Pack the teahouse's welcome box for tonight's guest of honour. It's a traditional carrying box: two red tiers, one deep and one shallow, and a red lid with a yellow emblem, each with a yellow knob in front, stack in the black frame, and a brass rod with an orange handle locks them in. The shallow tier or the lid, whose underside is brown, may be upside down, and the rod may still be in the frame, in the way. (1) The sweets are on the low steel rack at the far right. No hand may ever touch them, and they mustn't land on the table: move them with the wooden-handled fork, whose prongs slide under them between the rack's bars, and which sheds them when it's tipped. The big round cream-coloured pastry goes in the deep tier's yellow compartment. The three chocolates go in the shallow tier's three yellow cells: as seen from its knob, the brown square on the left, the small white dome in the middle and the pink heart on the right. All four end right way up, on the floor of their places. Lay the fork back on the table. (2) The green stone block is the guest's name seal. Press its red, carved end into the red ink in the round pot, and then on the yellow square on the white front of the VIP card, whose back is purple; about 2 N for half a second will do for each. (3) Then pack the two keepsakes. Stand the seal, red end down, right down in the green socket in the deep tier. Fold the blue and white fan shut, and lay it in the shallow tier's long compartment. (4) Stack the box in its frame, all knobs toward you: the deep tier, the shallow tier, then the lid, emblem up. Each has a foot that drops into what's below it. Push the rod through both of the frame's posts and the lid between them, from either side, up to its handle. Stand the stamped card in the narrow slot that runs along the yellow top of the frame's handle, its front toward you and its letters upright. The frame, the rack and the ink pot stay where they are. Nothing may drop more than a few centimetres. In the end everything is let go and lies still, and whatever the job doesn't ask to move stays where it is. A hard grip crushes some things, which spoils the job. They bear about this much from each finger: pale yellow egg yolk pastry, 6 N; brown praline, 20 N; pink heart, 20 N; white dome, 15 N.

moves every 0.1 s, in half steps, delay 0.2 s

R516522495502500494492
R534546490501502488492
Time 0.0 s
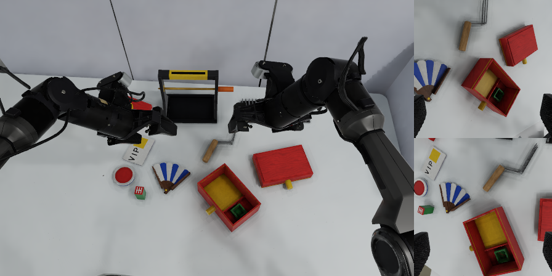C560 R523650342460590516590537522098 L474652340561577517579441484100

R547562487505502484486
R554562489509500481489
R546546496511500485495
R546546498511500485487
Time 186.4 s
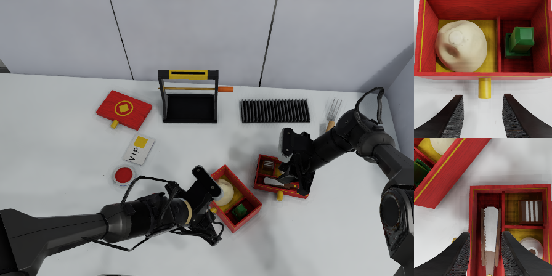C560 R545690333453588496520515597028 L501689311538587531563501422033

L500502494
L498502496
hold
hold
hold
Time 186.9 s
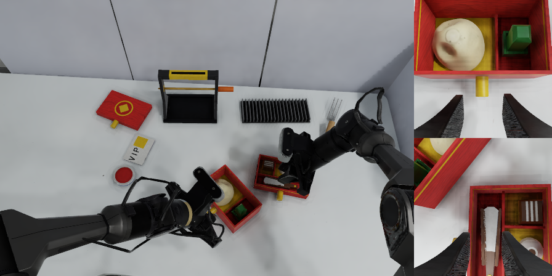C560 R545690333453588496520515597028 L500689311537587531563501422033

hold
L502514506500498498500
L507526512
L511538515
L513542519
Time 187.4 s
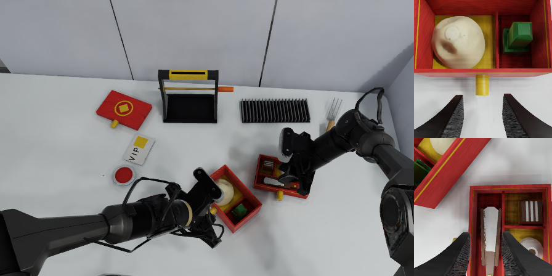C560 R545690333453588496520515597028 L501691310537588530563501422033

L513536517
L511528517
L509516514
L509508512
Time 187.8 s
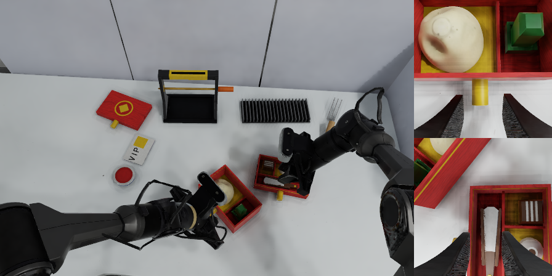C560 R545690333453588496520515597028 L502699311536588530562501422033

L507502510
L505500510
L502498508
L502498508
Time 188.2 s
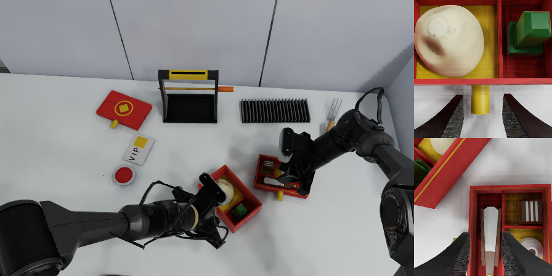C560 R545690333453588496520515597028 L503700312537588530562501422033

L502496508502500496467
L502496508502500498467
L500498506502498498482
L500498504502500498487
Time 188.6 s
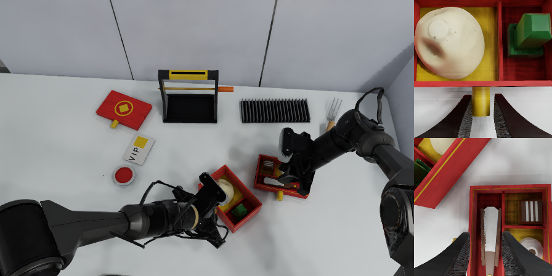C560 R545690333453588496520515597028 L503700313537588531562501422014

L500498502500500498487
L500498500500500500487
hold
hold
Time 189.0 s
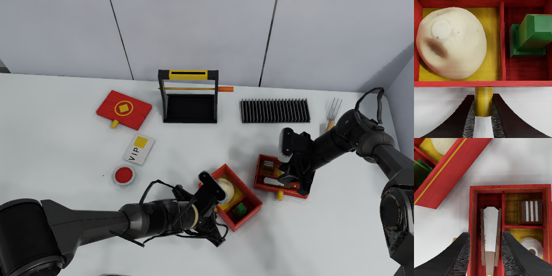C560 R545690333453588496520515597028 L503700313537587531563501422014

L500484500
L500470500
L495452510502496500490
L493436520502490498490
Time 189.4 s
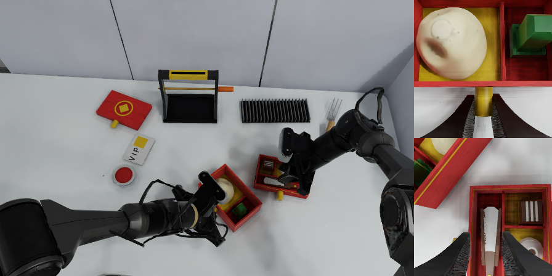C560 R545690333453588496520515597028 L502700313537588531563501422014

L490428537502482496490
L482426547502474496490
L473436562500466498490
L468444570500460498490
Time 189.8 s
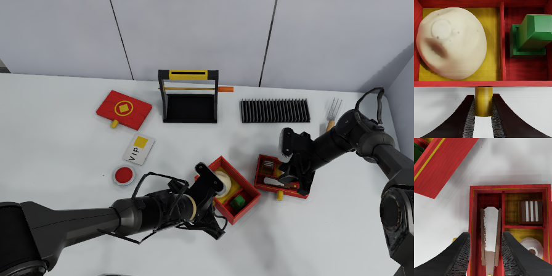C560 R545690333453588496520515597028 L501691317535587534569501427014

L477460551500470498490
L475472553502468498490
L469476564502464500490
L466486576502456498490
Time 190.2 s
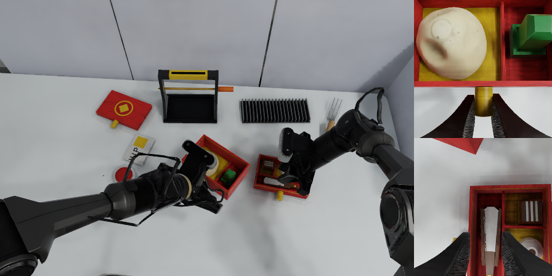C560 R545690333453588496520515597028 L496685327528588539582500442014

L460498582500454500490
L460516578500454500490
L462526574500456502490
L475518549500470500490
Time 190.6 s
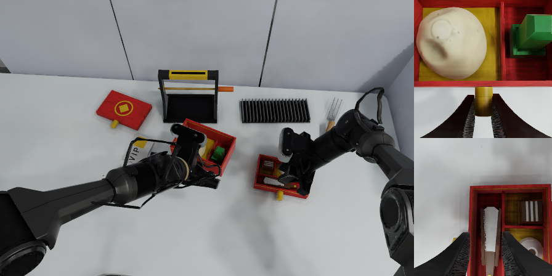C560 R545690333453588496520515597028 L490685339518587545593500464014

L478518541502476500490
L480518539502478500490
L488512531502484500490
L491510524502488502490
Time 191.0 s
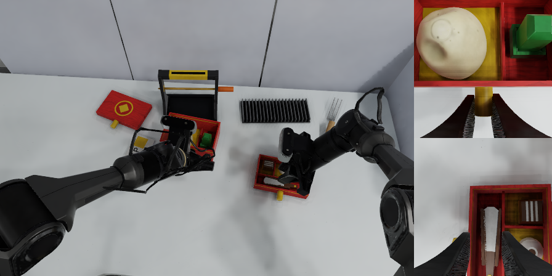C560 R545690333453588496520515597028 L486690347510587547598500479014

L491508521502490502490
L493508522502492502490
L497506524
L499502520
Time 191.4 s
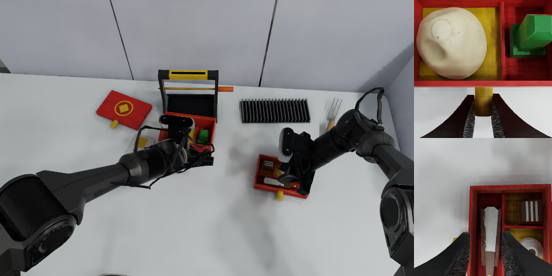C560 R545690333453588496520515597028 L485693350507587548599500485014

L501500518
L501500518
L499500520
L499498518
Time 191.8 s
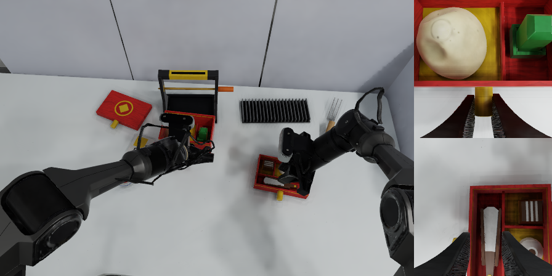C560 R545690333453588496520515597028 L485694353507587548599500486014

L501498516
L501498514
L501498510
L498496506
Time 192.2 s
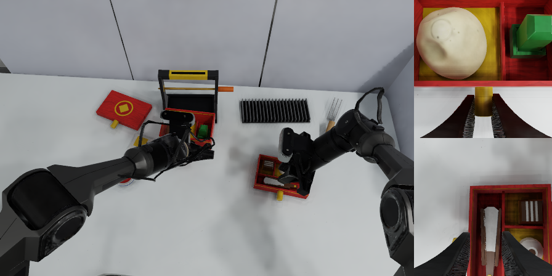C560 R545690333453588496520515597028 L485695355507587549599500486014

L498494504
L500494504
L500494504
L500494502
L498494502
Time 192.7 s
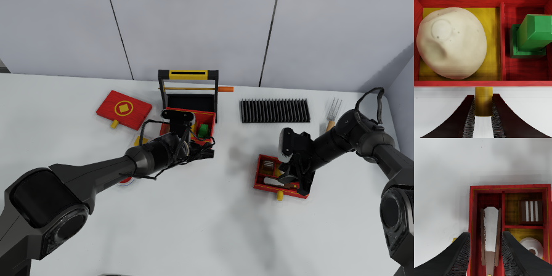C560 R545690333453588496520515597028 L485696356507587549599500486014

L498496500
hold
hold
hold
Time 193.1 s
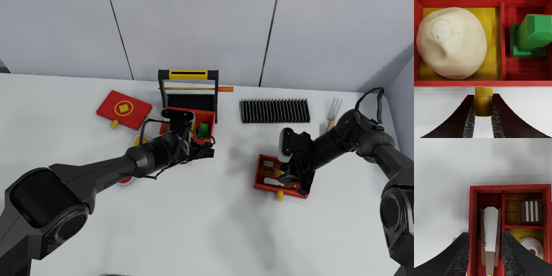C560 R545690333453588496520515597028 L485695356506587549599501486014

L483496521498516498490
L464494540498530496490
L470492546498526496490
L492490538502516496490
L505490528502506496490
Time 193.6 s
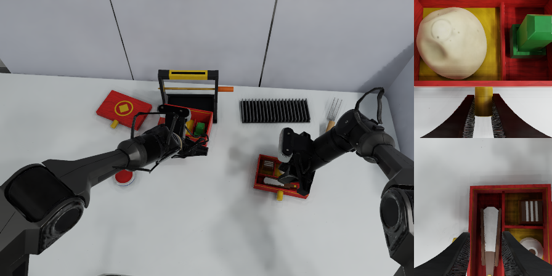C560 R545690333453588496520515597028 L480695361512588545597500475014

L511498517
L506504508
L502506502
L502506500
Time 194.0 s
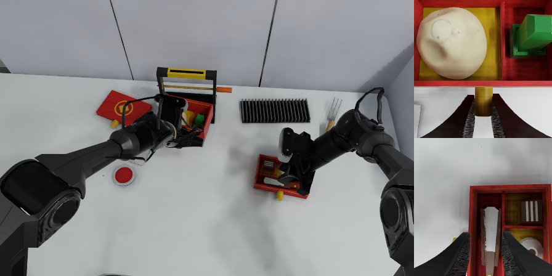C560 R545690333453588496520515597028 L481694364514588546596499473014

L502504500
L496504502
L488502503
L484502503
L486502503
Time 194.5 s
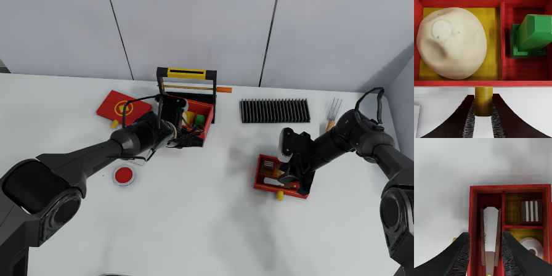C560 R545690333453588496520515597028 L480694364514588545596499473014

L494500500
L496498500
L496498502
L496498502
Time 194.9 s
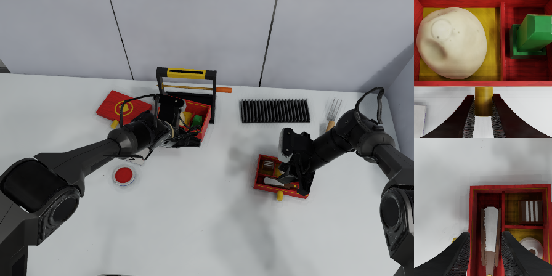C560 R545690333453588496520515597028 L479695364513588545596500472014

L499498510
L501498516
L509496520502496498490
L517498519502494500490
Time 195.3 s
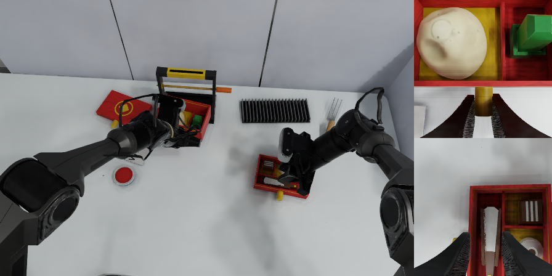C560 R545690333453588496520515597028 L479695365514588545596499472014

L515502511
L514506505500492502490
L516506503498492502490
L516506501498492502490
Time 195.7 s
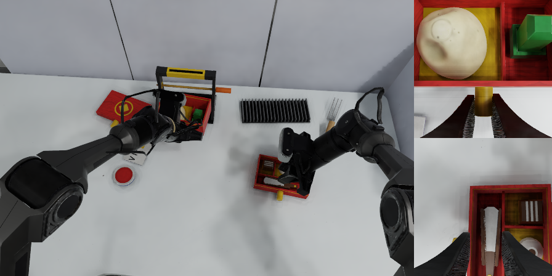C560 R545690333453588496520515597028 L480694368513588547597498476014

L518504501500492502490
L518502501500492500490
L518502503500492500490
L516502501500492502490
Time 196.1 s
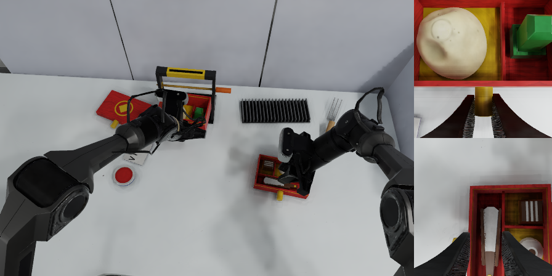C560 R545690333453588496520515597028 L482694369510588547598498482014

L512504499
L510504497
L508504498
L508504498
